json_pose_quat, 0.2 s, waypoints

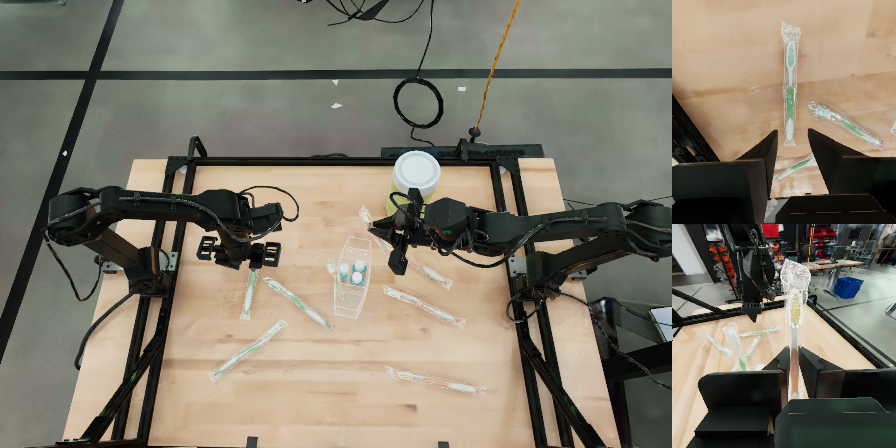R 75 -71 211, 27 88 -40, 96 -29 0, 7. L 24 227 88, -17 2 -98, -10 -100 0, 32. Camera -294 -10 1035, 42 2 -91, 2 -100 -2
{"right": {"position": [0.075, -0.071, 0.211], "rotation": [0.325, -0.673, -0.499, -0.439], "gripper": 0.007}, "left": {"position": [0.024, 0.227, 0.088], "rotation": [0.005, -0.995, 0.049, 0.087], "gripper": 0.032}}

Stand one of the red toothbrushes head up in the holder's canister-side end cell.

{"right": {"position": [0.103, -0.026, 0.198], "rotation": [0.368, -0.639, -0.433, -0.518], "gripper": 0.000}, "left": {"rotation": [0.005, -0.995, 0.045, 0.086], "gripper": 0.033}}
